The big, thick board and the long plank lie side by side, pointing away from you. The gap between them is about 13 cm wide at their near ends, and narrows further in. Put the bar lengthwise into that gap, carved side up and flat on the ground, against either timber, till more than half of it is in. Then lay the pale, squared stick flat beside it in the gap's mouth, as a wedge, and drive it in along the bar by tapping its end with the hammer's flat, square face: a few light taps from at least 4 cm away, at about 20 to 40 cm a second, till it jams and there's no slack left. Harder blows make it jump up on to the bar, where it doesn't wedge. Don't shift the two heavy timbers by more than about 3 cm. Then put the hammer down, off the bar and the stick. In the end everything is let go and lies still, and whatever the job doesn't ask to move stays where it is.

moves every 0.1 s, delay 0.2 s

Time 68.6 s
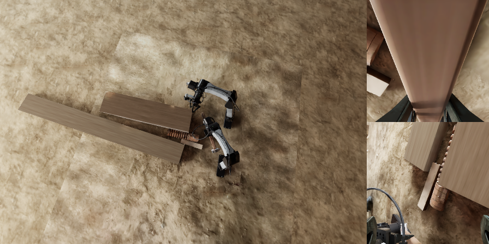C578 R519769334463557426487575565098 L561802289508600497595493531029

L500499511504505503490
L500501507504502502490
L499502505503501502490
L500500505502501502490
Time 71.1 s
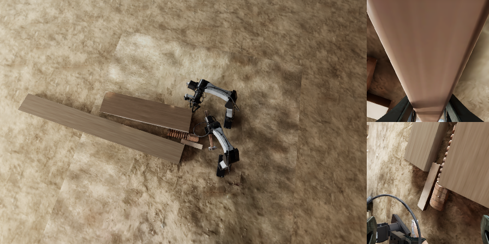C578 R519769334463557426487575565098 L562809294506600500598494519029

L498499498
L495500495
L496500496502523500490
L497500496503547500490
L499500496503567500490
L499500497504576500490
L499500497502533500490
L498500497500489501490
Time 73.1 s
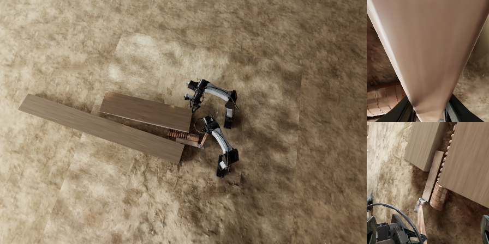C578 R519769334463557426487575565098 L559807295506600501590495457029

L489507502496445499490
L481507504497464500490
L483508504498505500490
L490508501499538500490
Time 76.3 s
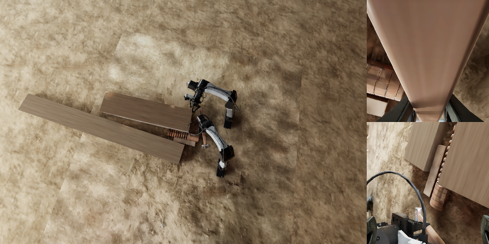C578 R519769334463557426487575565098 L547807298505600503599494515029

L496509498499533500490
L495509499497489500490
L488509503496456504490
L489509501495435503490
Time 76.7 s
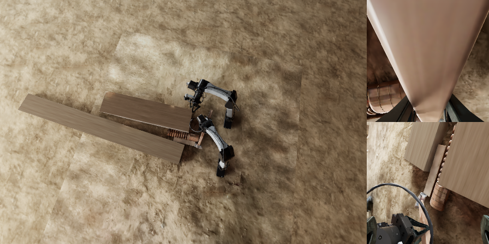C578 R519769334463557426487575565098 L550807297510600500592491461029

L492509499495446501490
L494509499496464501490
L494509499497481501490
L494509499497490501490
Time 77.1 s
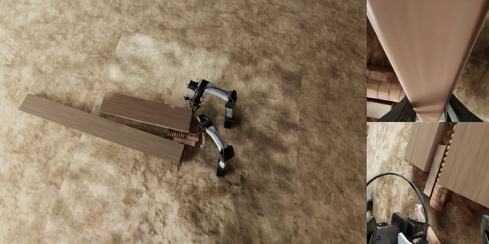C578 R519769334463557426487575565098 L548807298507600502600493507029

L494509499498494501490
L494509500498496501490
L496508499498497500490
L497506499
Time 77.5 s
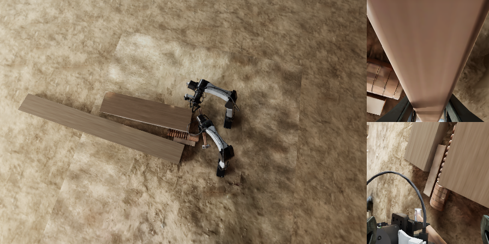C578 R519769334463557426487575565098 L547807298506600502598494517029

L499503499
hold
hold
hold
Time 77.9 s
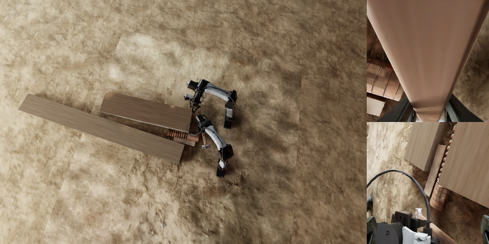C578 R519769334463557426487575565098 L546809298506600500598495520029

L499500502
L497500505
L495500507
L495500507
L496499506
L498499503500525500490
L500499501501549500490
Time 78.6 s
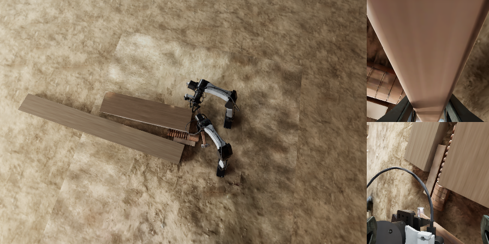C578 R519769334463557426487575565098 L545810300505600501598495520029

L501499499502568500490
L501498499503578500490
L501498499501536500490
L496499501500493503490
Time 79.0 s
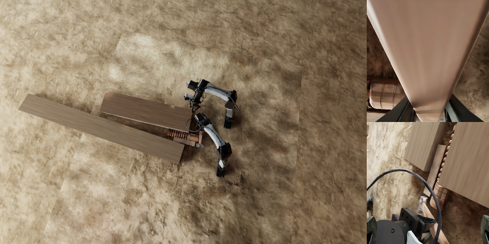C578 R519769334463557426487575565098 L545810301507600500598493481029

L488499505499461507490
L490499503497441506490
L496499499497451502490
L498499499498468501490
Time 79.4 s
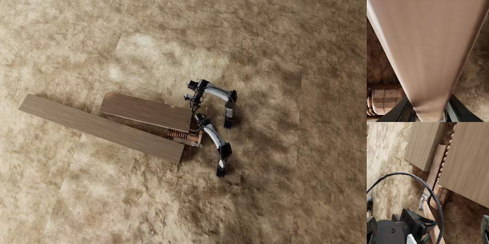C578 R519769334463557426487575565098 L545810301507600501599493484029

L499499499499508501490
L499499499501540501490
L499499499502564501490
L499499499503577501490
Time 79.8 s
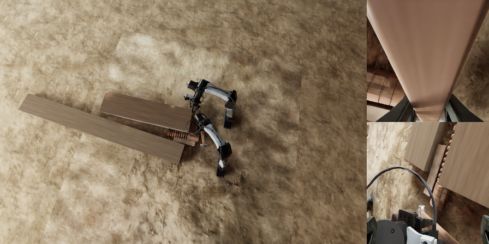C578 R519769334463557426487575565098 L545810301506600501599494509029

L499499499501535501490
L496499500499492503490
L488500504498460507490
L490499503497440506490
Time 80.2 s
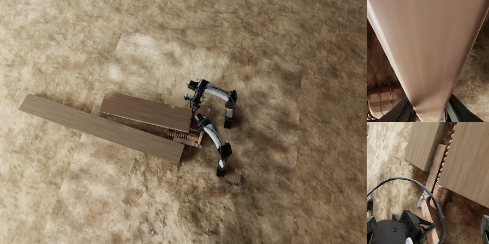C578 R519769334463557426487575565098 L548810299512599498594488467029

L496499499497451503490
L498499499498468501490
L499499499499484501490
L499499499499493501490
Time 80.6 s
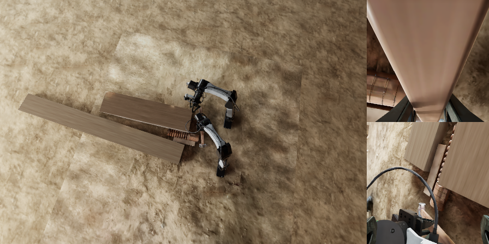C578 R519769334463557426487575565098 L545810301507600501600493506029

L499499499499496501490
hold
hold
hold
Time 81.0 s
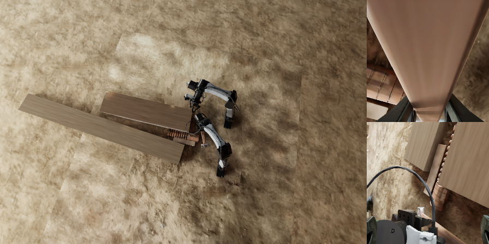C578 R519769334463557426487575565098 L544810301506600500598495519029

hold
L511509497494501499490
L522520493488501498490
L527527490485501498490
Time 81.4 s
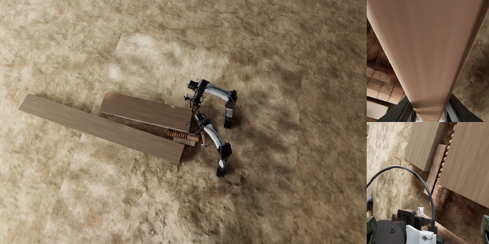C578 R519769334463557426487575565098 L544810300505600500598495520029

L533532489483501498490
L533533485482500497490
L532534480480500497490
L523527481484499498490
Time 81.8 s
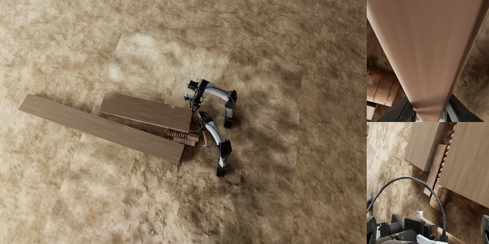C578 R519769334463557426487575565098 L550815300506599490598496520029

L521524482486500498490
L521524481486499497490
L524527480485499495490
L523526480485499495490
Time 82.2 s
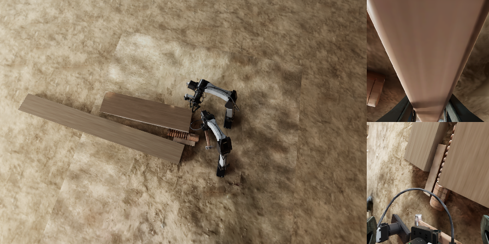C578 R519769334463557426487575565098 L556821299504597478598500519029

L521522481487498495490
L520519483489498495490
L519517484490498495490
L520516484490499495490
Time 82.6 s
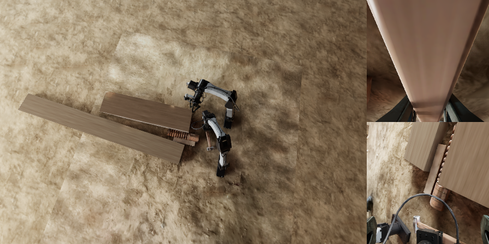C578 R519769334463557426487575565098 L559826297505595469598501519029

L520516484490499495490
L520515485490499495490
L517514485492498495490
L515512486493498495490
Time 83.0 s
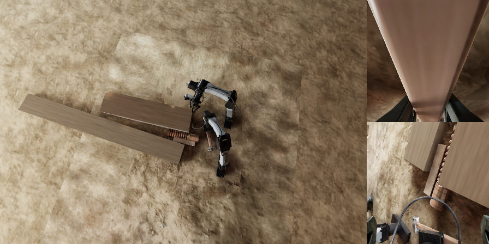C578 R519769334463557426487575565098 L561828296505594465598502519029

L514510487494498495490
L513510487494499495490
L513510487494499495490
L513510488494499495490
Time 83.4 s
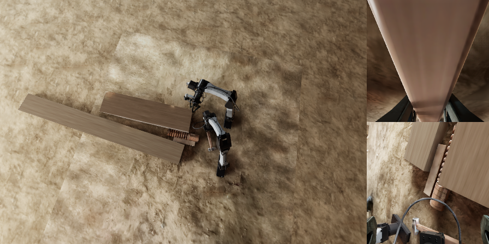C578 R519769334463557426487575565098 L562828295505593464598502519029

L512508490495500496490
L508504494497500497490
L505502496
L502500499
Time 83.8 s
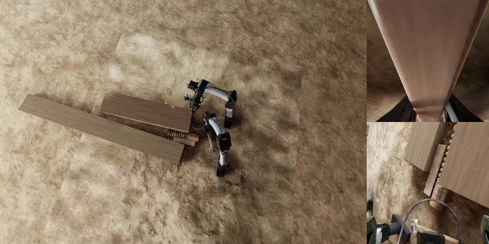C578 R519769334463557426487575565098 L564831293508591460598500520029

hold
hold
hold
L499499500500500500527
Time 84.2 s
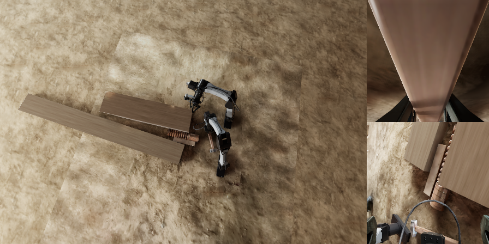C578 R519769334463557426487575565098 L565831292509591459598499520029

L499499500500500500527
L499499501501500501522
L498501504
L498479504505500502500
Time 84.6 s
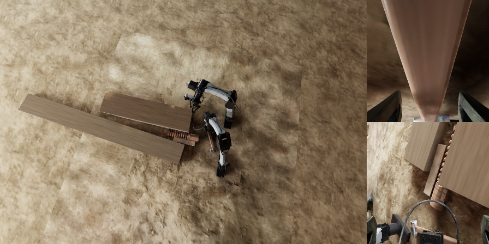C578 R519769334463557426487575565098 L566830291510590457598499520054

L498456503507500502500
L498435504510501503500
L496423511516501505500
L495443514515501505500
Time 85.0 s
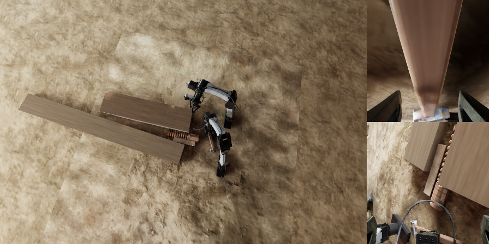C578 R519769334463557426487575565098 L567825289511589455598499521054

L496468511510500504500
L497487507505500502500
L497492505504501501500
L497492506504501501500
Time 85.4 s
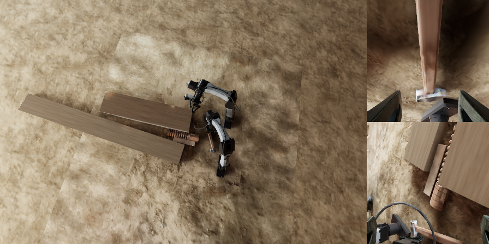C578 R519769334463557426487575565098 L566810291508593464598500521054

L497492506504501502500
L498493505504501501500
L498494503
L499495502
L499495502
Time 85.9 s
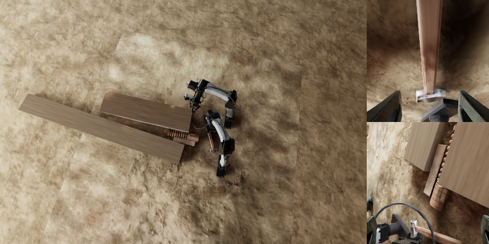C578 R519769334463557426487575565098 L566810292508594465598500521054

L499496501
L499498501
hold
hold
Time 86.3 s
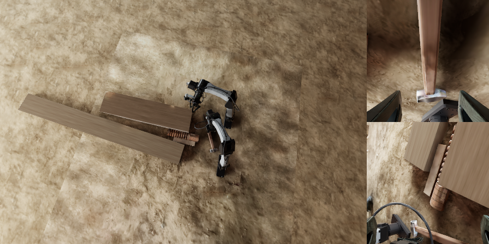C578 R519769334463557426487575565098 L565808292507594467598500521054

hold
hold
hold
hold
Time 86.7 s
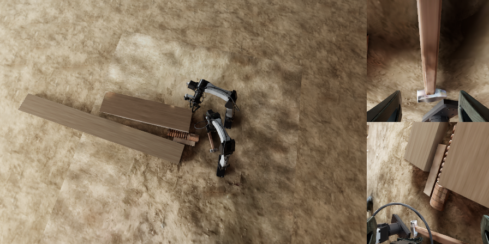C578 R519769334463557426487575565098 L565808292507594467598500520054

hold
hold
hold
hold
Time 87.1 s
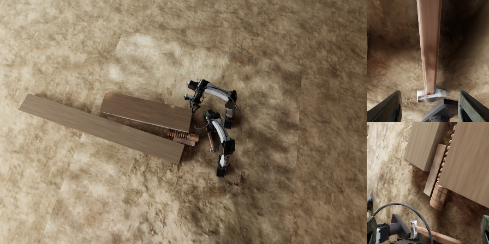C578 R519769334463557426487575565098 L565808292507594467598500520054

hold
hold
hold
hold
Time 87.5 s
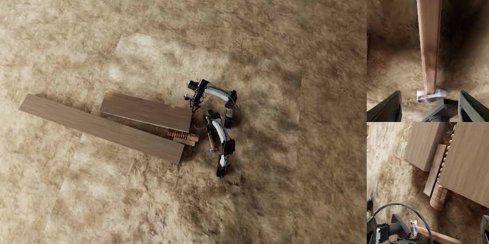C578 R519769334463557426487575565098 L565808292507594467598500520054

done
